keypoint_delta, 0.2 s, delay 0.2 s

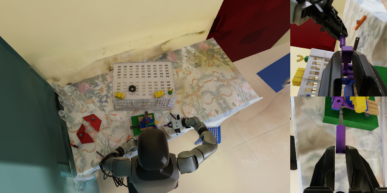R 164 1087 309, -74 67 6, -16 -27 95, 11. L 78 1082 249, 89 4 45, 6 98 -20, 13. Camera 1163, 0 90 43, 100 0 0

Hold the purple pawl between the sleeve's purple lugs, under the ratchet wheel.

R482500506503502498505510476 L500500500499487503501513497
